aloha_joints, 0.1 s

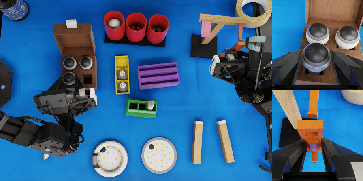R joints 24 -12 55 -46 79 138, 76 -275 123, 78 -2 -63, -4 -100 -1, 17. L joints -30 24 31 47 89 -155, 12 186 72, 91 10 -40, 12 -99 4, 36. Camera -145 21 757, 17 -4 -98, -1 -100 4
[-0.532, 0.417, 0.541, 0.829, 1.559, -2.709, 0.58, 0.415, -0.217, 0.959, -0.800, 1.387, 2.411, 0.27]

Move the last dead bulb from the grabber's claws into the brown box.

[-0.535, 0.434, 0.553, 0.836, 1.537, -2.734, 0.00, 0.415, -0.217, 0.959, -0.800, 1.387, 2.411, 0.00]
